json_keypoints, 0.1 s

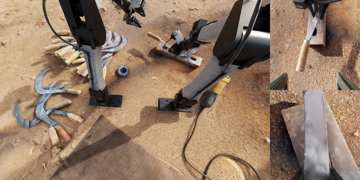R 405 -208 69, 44 41 -80, 70 -71 2, 30. L 439 21 245, 2 -73 -68, -88 31 -35, 60. Camera -82 6 601, 28 6 -96, 7 -100 -4
{"right": {"points": [351.7, -257.1, 164.7, 387.5, -190.2, 68.4, 422.4, -225.7, 69.6]}, "left": {"points": [437.4, 108.9, 326.5, 404.1, 33.8, 230.4, 474.4, 8.9, 258.6]}}

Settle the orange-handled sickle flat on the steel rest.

{"right": {"points": [345.5, -257.3, 149.5, 388.5, -200.5, 52.4, 402.3, -215.0, 52.2]}, "left": {"points": [438.0, 108.9, 321.8, 404.0, 33.8, 225.7, 475.1, 8.8, 253.8]}}
